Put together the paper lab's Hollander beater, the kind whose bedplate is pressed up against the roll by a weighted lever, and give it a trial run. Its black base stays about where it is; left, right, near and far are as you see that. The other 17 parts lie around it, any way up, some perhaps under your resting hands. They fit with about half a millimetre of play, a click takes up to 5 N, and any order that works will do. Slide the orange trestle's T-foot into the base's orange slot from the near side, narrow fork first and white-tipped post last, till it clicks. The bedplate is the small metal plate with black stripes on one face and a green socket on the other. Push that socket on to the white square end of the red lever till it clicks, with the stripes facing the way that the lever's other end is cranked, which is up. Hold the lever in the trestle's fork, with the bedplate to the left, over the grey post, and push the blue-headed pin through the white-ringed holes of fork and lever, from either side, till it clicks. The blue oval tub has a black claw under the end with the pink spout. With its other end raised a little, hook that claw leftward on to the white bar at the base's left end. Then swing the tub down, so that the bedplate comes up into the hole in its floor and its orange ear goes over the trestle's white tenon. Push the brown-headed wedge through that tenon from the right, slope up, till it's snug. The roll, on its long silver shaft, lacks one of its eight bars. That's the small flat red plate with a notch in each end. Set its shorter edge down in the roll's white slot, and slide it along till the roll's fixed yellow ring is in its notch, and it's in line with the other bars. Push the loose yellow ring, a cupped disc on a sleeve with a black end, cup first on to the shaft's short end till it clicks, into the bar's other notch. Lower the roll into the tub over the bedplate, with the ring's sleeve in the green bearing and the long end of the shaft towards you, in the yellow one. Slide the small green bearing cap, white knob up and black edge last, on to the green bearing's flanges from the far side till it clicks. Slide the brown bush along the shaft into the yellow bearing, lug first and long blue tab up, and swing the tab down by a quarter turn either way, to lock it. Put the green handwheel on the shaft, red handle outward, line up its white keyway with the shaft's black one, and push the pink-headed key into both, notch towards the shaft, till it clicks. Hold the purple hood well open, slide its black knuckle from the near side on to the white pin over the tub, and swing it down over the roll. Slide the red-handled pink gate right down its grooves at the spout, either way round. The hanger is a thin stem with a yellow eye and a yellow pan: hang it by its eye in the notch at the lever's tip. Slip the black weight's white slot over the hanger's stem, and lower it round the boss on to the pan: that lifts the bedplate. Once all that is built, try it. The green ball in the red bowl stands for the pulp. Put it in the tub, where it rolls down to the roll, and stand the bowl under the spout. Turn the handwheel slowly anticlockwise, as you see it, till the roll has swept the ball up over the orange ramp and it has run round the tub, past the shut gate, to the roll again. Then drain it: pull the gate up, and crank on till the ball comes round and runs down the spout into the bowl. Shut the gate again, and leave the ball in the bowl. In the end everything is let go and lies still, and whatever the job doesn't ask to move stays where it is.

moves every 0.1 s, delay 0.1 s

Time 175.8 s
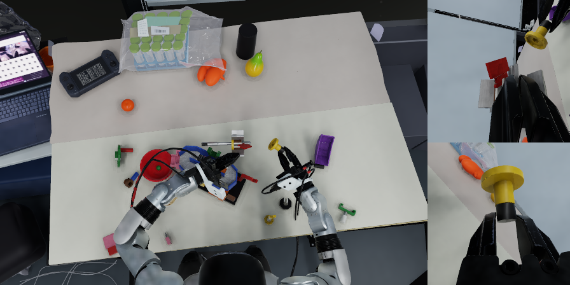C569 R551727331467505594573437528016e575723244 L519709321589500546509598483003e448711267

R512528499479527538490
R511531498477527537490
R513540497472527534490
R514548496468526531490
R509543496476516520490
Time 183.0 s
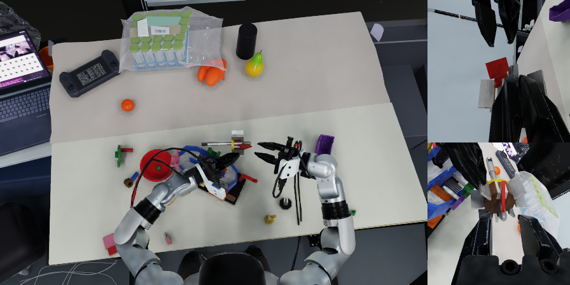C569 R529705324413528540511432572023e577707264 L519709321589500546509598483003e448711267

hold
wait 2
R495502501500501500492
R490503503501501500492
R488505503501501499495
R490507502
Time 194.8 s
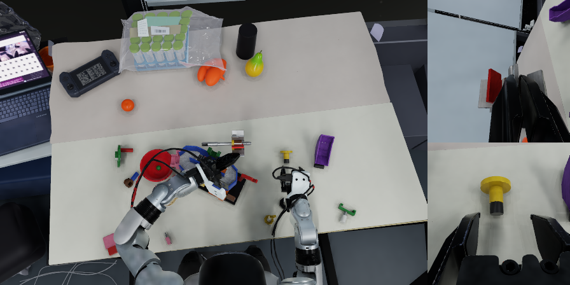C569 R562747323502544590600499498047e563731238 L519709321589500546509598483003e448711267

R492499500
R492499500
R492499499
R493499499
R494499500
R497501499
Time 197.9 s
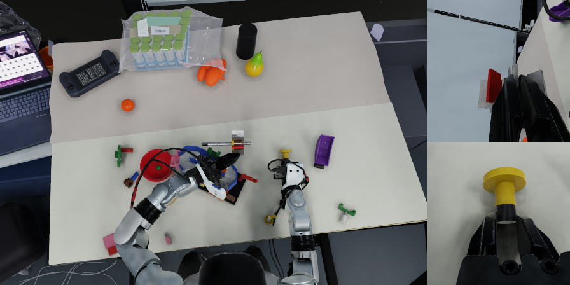C569 R559754331499545589600500501016e562731245 L519709321589500546509598483003e448711267

hold
R501492500
R500484500
R493462500511492493490
R485445500522485487490
R480441500529477477490
R477447500529475471490
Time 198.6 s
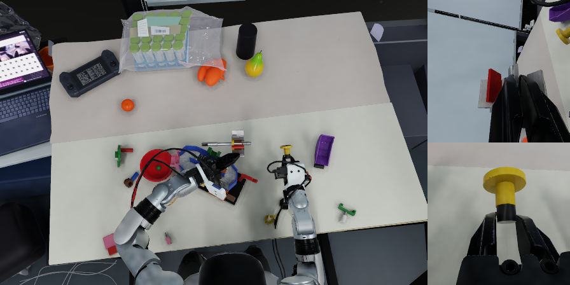C569 R556739332491528596598485513016e567729244 L519709321589500546509598483003e448711267

R479455500527474466490
R480463499523474464490
R483471498520474462490
R483473498519474462490
R484476498518475461490
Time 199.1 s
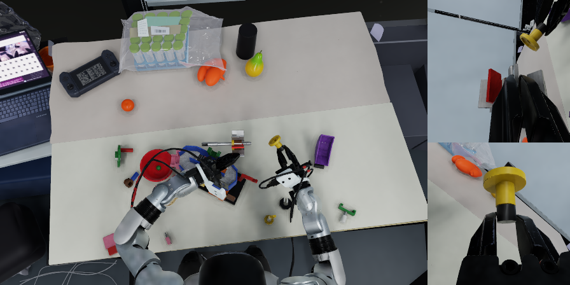C569 R548721332460505591563429532016e577721246 L519709321589500546509598483003e448711267

R485478498517476460490
R484479497516477460490
R483480497515477460490
R484485498511483471490
R487491499507489482490
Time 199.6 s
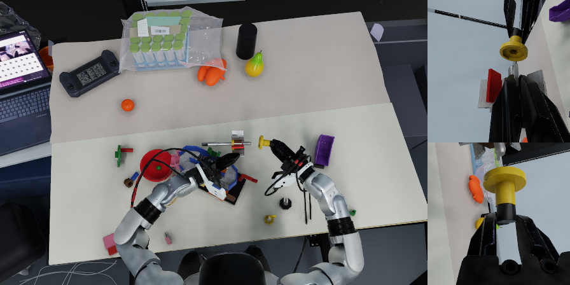C569 R539710331434514573501402520016e582710254 L519709321589500546509598483003e448711267

R492497500503495492490
R497497502502499497490
R502498502
R503496502
R504495502
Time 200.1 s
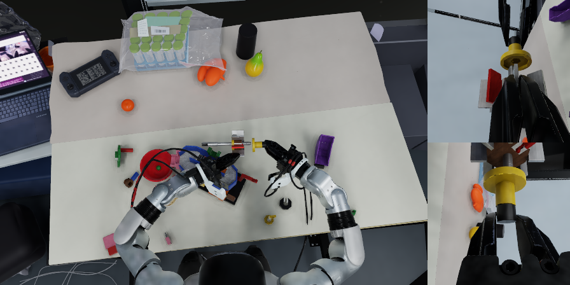C569 R536711331430518570492402517016e582707257 L519709321589500546509598483003e448711267

R505496502
R505495502
R505495502
R505496502
R504497502
R502498501
hold
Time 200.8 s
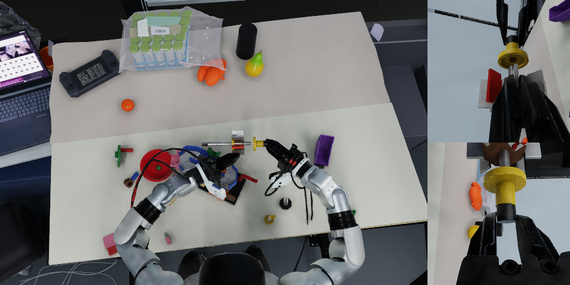C569 R537710331431517571493402517016e582707257 L519709321589500546509598483003e448711267

hold
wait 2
R497500500
R494500500499500499490
R494501500
R495501500
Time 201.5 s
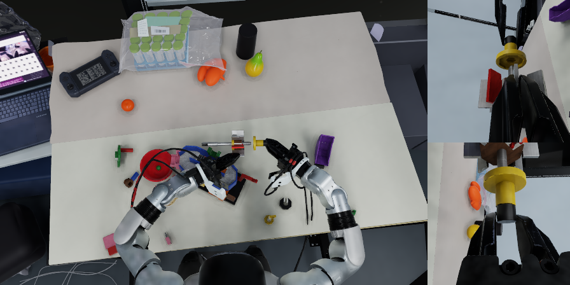C569 R536710331432517571493402517016e582707257 L519709321589500546509598483003e448711267

R496501500
R496501500
R496500500
R497501500
R498500500
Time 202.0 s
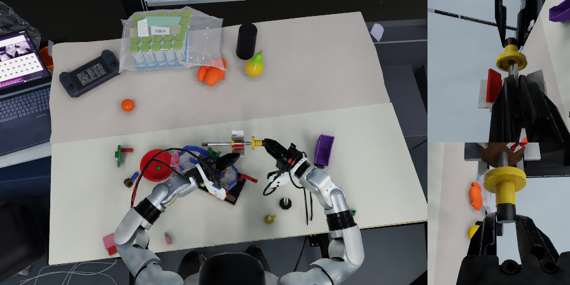C569 R535710331432518571493402518016e582708257 L519709321589500546509598483003e448711267

hold
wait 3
R498501500
R496501500
R495501500
R494501500
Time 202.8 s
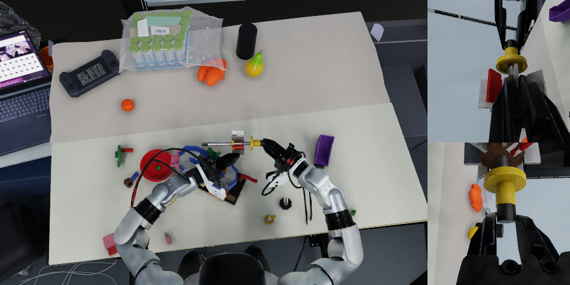C569 R534710331431517571493402518016e581708258 L519709321589500546509598483003e448711267

R493501500
R492501500
R493500500
R492500500
R491500499
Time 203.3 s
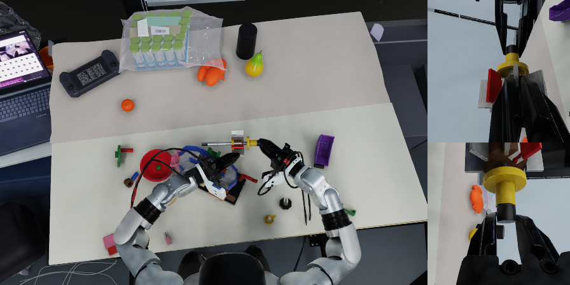C569 R532711332432518571493402518016e580709258 L519709321589500546509598483003e448711267

R491500499
R491500499
R491500500
R492500499
R495500499
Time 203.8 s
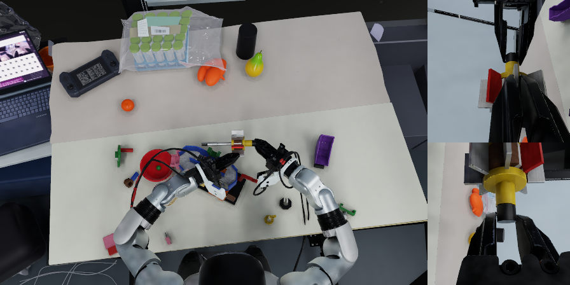C569 R528711332432518571493402518016e579710259 L519709321589500546509598483003e448711267

R497499499
R498500499
R498500499
R498499499
R498499499
R498500499
R498499499
R498499499
R498500499
